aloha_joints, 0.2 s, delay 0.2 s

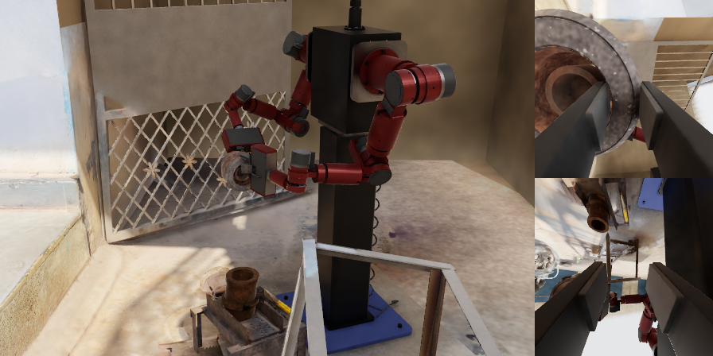R joints 113 -87 74 93 61 -93 -67, 301 -205 627, -4 81 -59, -99 -10 -6, 36. L joints -86 -119 99 -98 -60 71 -6, 398 29 712, 27 -96 2, -2 2 100, 25. Camera 940 1740 1308, -32 -88 -34, -94 34 0
[-1.503, -2.069, 1.726, -1.710, -1.041, 1.235, -0.106, 0.32, 1.967, -1.512, 1.300, 1.623, 1.069, -1.630, -1.171, 0.46]

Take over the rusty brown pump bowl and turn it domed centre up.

[-1.503, -2.069, 1.726, -1.710, -1.041, 1.235, -0.106, 0.00, 1.939, -1.588, 1.348, 1.531, 1.212, -1.440, -0.758, 0.46]
